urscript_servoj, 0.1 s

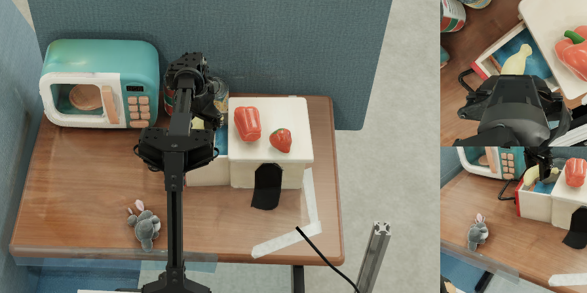R joints 1 23 -4 -3 72 30, 376 3 107, -1 -5 -100, -48 -88 5, 35. Camera -504 -103 1129, 63 5 -77, 8 -100 0
servoj([0.0225, 0.4048, -0.0777, -0.0502, 1.2525, 0.5275])
rq_move(61)

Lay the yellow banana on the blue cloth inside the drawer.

servoj([0.0046, 0.4215, -0.0646, -0.0521, 1.2377, 0.5235])
rq_move(157)
